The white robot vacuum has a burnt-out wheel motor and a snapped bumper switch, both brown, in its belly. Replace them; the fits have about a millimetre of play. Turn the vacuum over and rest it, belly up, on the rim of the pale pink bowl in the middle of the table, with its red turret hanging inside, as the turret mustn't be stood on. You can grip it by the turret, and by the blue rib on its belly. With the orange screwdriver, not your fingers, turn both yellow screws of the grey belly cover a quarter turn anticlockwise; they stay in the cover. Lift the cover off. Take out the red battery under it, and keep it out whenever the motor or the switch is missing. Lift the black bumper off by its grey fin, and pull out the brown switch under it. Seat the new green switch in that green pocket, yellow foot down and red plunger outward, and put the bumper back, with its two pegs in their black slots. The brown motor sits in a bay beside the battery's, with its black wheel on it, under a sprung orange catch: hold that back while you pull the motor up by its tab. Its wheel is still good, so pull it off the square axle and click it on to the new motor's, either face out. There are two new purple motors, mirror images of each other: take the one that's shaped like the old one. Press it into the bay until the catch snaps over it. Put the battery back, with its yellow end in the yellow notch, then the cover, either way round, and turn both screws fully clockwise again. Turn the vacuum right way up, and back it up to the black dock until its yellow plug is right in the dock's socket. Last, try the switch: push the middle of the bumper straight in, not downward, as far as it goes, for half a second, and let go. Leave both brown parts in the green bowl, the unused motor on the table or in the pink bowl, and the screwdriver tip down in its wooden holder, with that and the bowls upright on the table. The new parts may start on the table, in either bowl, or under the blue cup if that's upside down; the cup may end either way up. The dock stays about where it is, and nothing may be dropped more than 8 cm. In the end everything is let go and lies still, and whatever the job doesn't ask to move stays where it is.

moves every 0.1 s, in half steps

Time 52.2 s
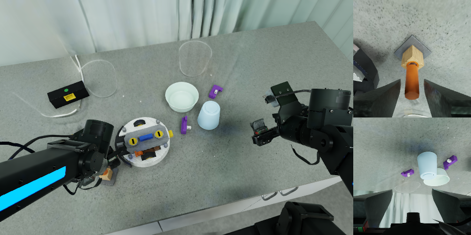C558 R559630331475576560408501460072 L448660306482595526419501441035

R461532543473484478515 L502502494
R448542554464476474506 L504484486
R439550556455472469500 L507466481496500499500
R434554559451468466500 L510454480499502498500
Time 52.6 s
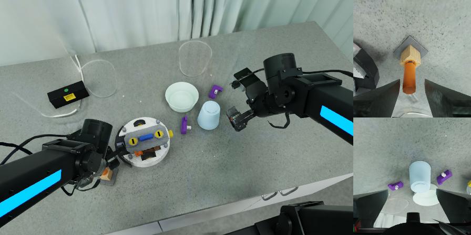C558 R548637342481592535417504444082 L449656304482595525419500442036

R433556556450466464500 L509448484
R438554554455468467500 L488450482508510494500
R445550549458470470500 L471454478515516490500
R461548537467478477500 L444450468523526492500
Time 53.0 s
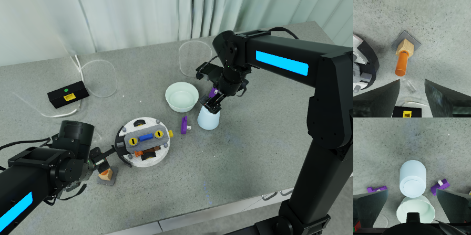C558 R535646356494600508431502428082 L444646299487594532416507446036

R469548529476482481500 L430440467531536494500
R485544510486490490500 L418432465537542508500
R497542497493496494500 L419430463542544520500
R504526495 L430438469538540529500
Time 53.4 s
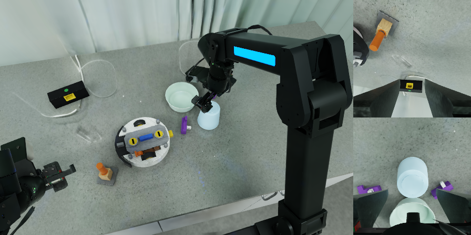C558 R532653359499600501435501424082 L427633292490582556407512465036

R504518493 L440446476535536530500
R503510490 L457462484526528526500
R503510490494500498500 L468470489519522522500
R505510491494500498500 L486480498511514511500
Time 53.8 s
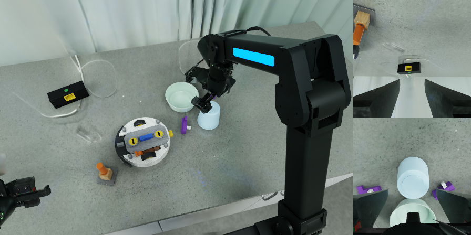C558 R532654359500600501435501424082 L417628287485573567402501478036

R505508491 L498488506507508504500
R502504492 L506492508506506502500
R502504494 L504492507506504500500
R501504496 L504492507504504499500
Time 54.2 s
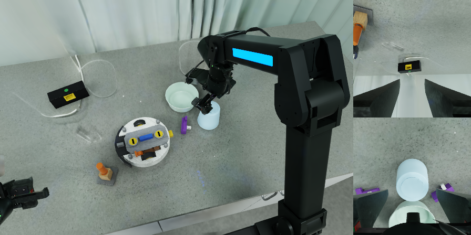C558 R532654359500600500435500424082 L417627287486572568402500480036

L504492507504504499500
L503494505
L503494505
L501494502
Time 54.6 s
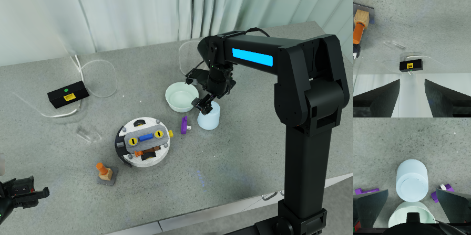C558 R532655358500600500435500424082 L418627288487571569402500481036

L499496502
hold
hold
hold
R499510502
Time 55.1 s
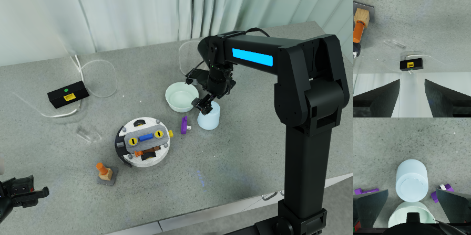C558 R532655358500600499435500424082 L418626288487571570402500481036

R499520502
R499526502
R499524504
R499524504
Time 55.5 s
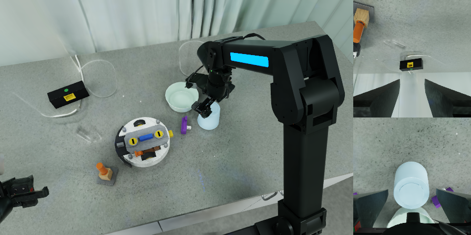C558 R533660358500600498435499424082 L418626288487571569402500481036

R499524502
R498514501
R497504503
R496500505502500501460
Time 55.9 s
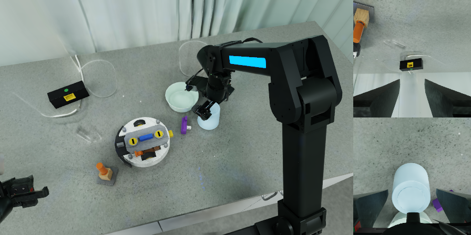C558 R533662358500600498435499424076 L418626288487571569402500481036

R497500503502500499460
R499498504502500499460
R499498504502500499460
R499498504502500501460
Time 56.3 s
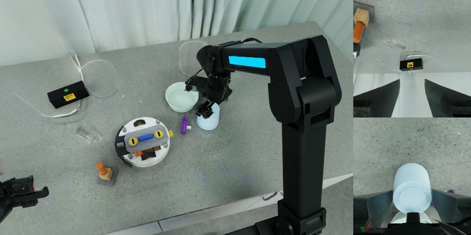C558 R533662358500600499435499424063 L418626288487571569402500481036

R499498504502500501460
R499498504
R499498502
R501500502
hold
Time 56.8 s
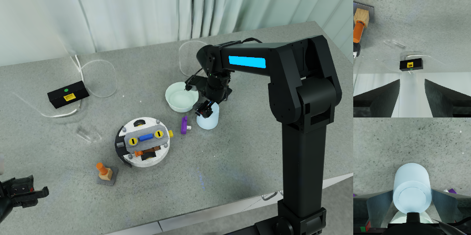C558 R532662358500600500435500424063 L418626288487571569402500481036

R504480495497500497490
R505460491
R504442493
R502438494
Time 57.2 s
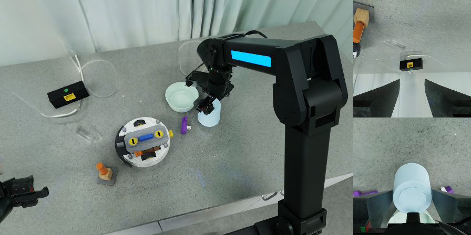C558 R533655358501600499436500424063 L418626288487571569402500481036

R502438494
R502438494
R506444500
R512450503500502500490
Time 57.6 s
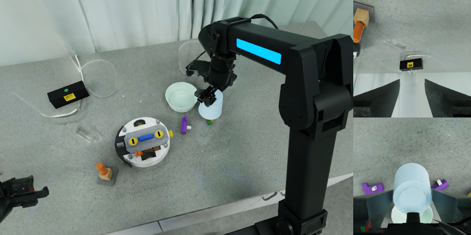C558 R533644358501600500435500424063 L418626288487571569402500481036

R532478513500508500490
R549502524502514501490
R575526535500520500490
R594540542499524502490
